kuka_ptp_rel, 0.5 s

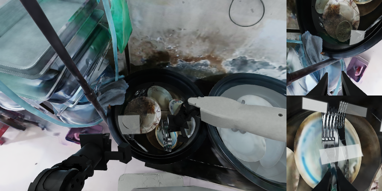R joints -49 -50 90 104 35 33 49, 371 -90 765, -23 35 -91, 5 94 35, 8. L joints -35 17 -2 -159 -73 19 81, 279 171 1035, 60 -21 -77, -80 -7 -60, 19. Torso joints -262. Base. Head -3 60. Camera 166 58 1507, 49 -2 -87, -3 -100 0

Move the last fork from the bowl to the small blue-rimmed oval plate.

R: PTP_REL {A1 0.27, A2 0.22, A3 0.01, A4 -0.43, A5 0.53, A6 0.15, A7 -0.38}
R: GRIP(18.1)
L: GRIP(19.9)
